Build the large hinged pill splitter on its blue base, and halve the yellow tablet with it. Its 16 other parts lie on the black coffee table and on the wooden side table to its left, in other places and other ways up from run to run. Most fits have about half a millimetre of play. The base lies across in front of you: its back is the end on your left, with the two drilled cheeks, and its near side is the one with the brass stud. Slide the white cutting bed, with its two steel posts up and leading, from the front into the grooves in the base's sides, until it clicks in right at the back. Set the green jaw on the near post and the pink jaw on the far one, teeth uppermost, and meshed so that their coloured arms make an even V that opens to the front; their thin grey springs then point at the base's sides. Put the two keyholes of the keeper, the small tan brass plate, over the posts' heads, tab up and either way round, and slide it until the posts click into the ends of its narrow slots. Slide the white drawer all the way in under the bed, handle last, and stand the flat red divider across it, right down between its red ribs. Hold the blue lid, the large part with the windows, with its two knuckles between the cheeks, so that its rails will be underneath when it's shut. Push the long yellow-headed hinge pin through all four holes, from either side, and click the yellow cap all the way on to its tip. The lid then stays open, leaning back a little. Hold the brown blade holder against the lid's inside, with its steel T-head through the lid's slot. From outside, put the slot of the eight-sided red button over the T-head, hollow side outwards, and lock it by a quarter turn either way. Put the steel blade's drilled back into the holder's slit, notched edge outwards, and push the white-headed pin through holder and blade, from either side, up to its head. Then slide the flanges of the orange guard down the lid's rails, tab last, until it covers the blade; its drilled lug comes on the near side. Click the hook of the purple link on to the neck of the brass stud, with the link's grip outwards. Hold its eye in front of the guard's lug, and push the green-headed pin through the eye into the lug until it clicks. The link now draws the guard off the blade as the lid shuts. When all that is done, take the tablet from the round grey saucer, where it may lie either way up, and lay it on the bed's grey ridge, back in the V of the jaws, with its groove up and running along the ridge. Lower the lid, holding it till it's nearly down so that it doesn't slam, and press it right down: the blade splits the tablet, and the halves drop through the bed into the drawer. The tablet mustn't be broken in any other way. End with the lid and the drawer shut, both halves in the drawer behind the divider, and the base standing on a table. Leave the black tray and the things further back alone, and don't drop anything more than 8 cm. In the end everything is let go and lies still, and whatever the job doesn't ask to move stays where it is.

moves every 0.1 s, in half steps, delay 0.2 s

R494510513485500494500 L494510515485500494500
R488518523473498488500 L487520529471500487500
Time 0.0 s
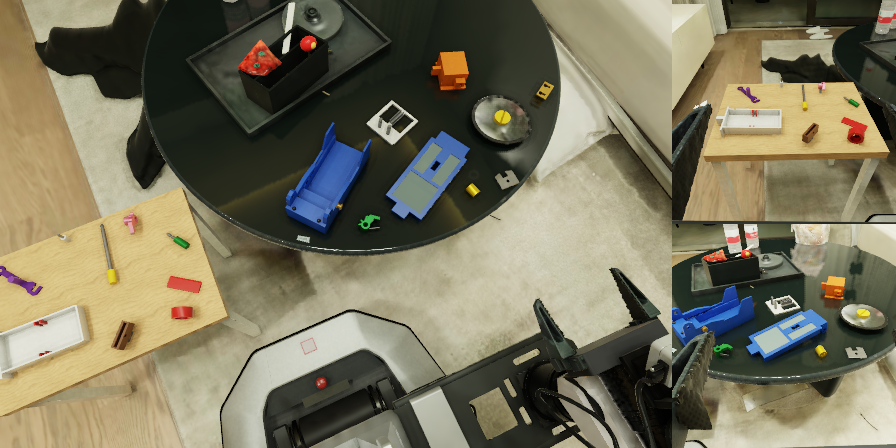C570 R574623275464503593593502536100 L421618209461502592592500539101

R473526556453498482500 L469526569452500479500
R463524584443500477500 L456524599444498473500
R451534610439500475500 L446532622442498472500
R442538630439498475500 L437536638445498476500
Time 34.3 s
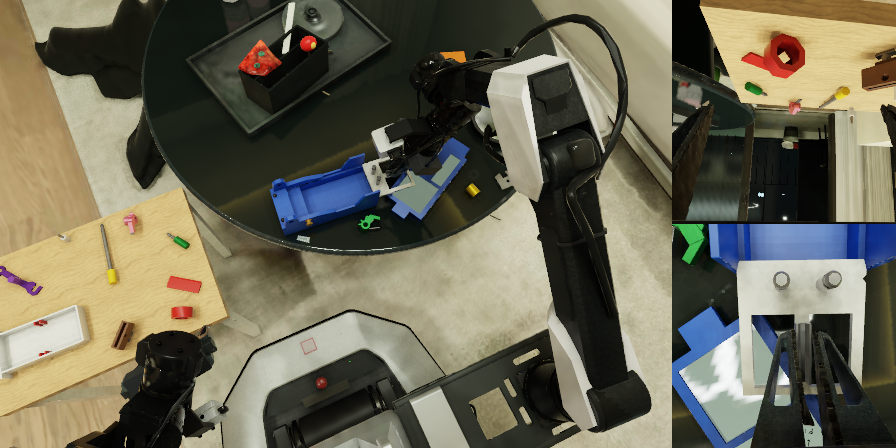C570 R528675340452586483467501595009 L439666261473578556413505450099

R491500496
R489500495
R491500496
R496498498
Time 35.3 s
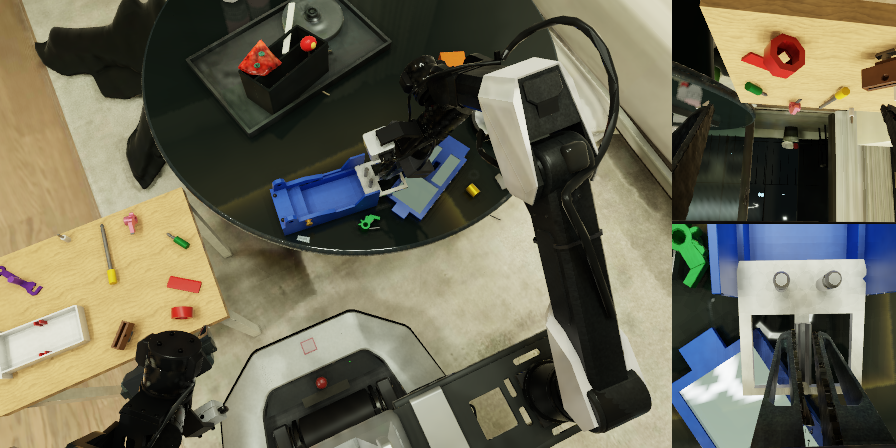C570 R525675339452586483468501595009 L439666261473578556413505450099

R467502490
R469502491
R472504490
R470504489
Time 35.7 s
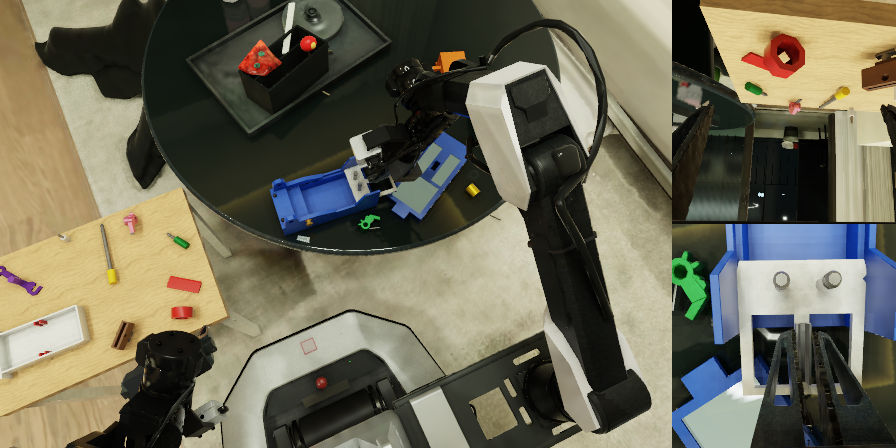C570 R519675337452586483468500595009 L439666261473578556413505450099

R469502491
R465502489
R462502487
R460502487
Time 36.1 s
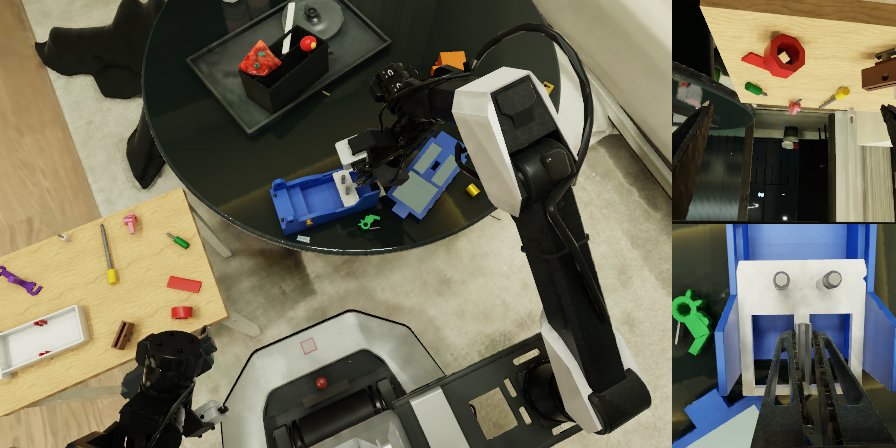C570 R513675335452586483468500595009 L439666261473578556413505450099

R457500488
R459502488
R457502488
R473500492
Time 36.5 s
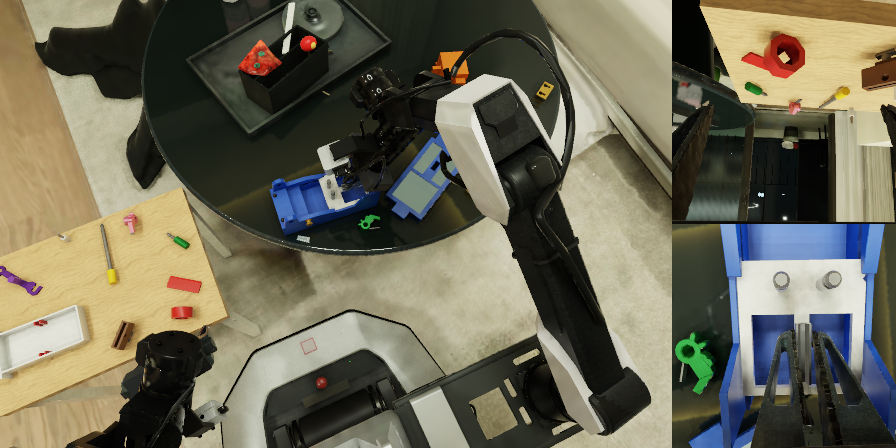C570 R505675332453587484468500595009 L439666261473578556413505450099

R476500494
R476502494
R475502493
R480500496
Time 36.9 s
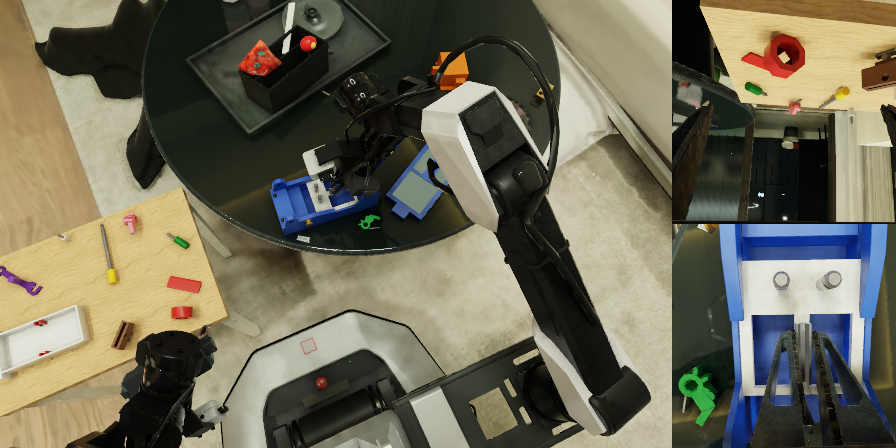C570 R500675330453587484468500595008 L439666261473578556413505450099

R485500495
R486500496
R483500495
R483500495
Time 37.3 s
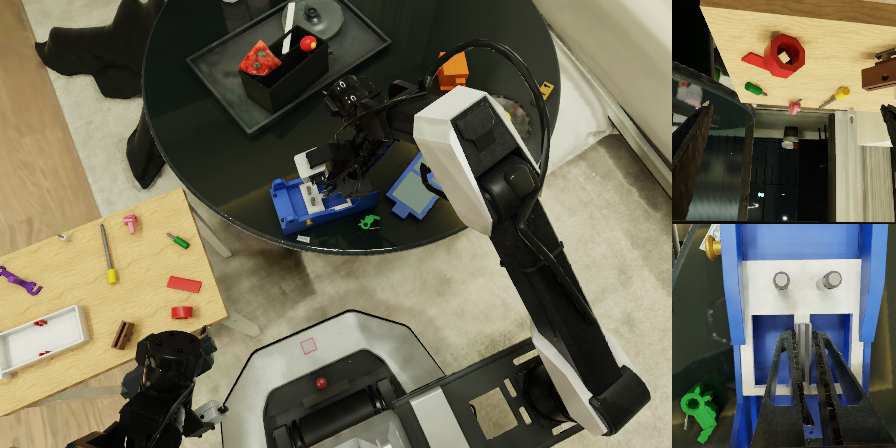C570 R498675329453587484468500595009 L439666261473578556413505450099

R484502493
R489502495
R493500497
R495500498
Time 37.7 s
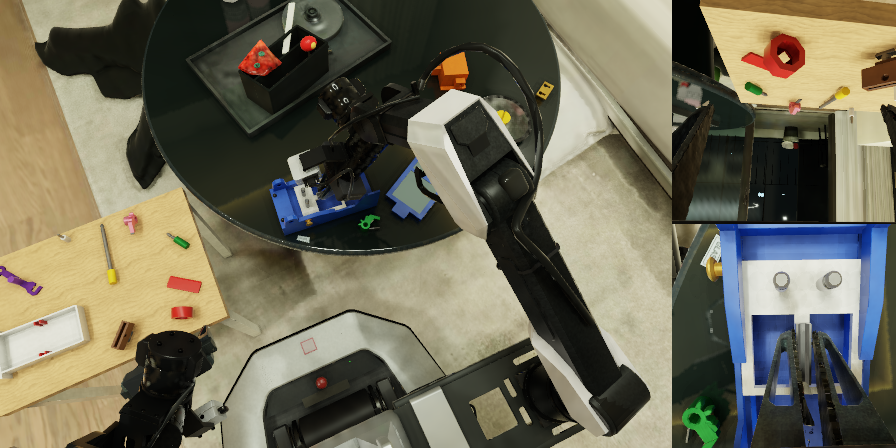C570 R495675328453587484468500595009 L439666261473578556413505450099

R495500498
R496500498
R496500498
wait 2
R494500499
R487502499
R486502496
